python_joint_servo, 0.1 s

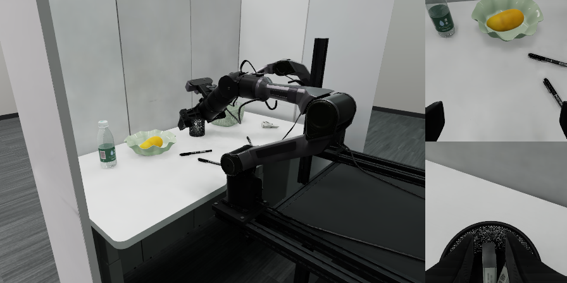R joints 22 131 -98 0 9 -4, 571 -61 110, 72 33 -61, 41 -91 0, 25. L joints -1 28 -26 -7 39 11, 197 282 224, 77 -9 -63, -12 -99 0, 99. Camera -427 862 490, 64 -68 -36, -73 -69 0
right.servo_j([0.389, 2.288, -1.713, 0.002, 0.157, -0.063])
right.gripper.move(0.025)
left.servo_j([-0.020, 0.495, -0.445, -0.114, 0.687, 0.200])
left.gripper.move(0.099)

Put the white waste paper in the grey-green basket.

right.servo_j([0.388, 2.232, -1.676, 0.001, 0.172, -0.059])
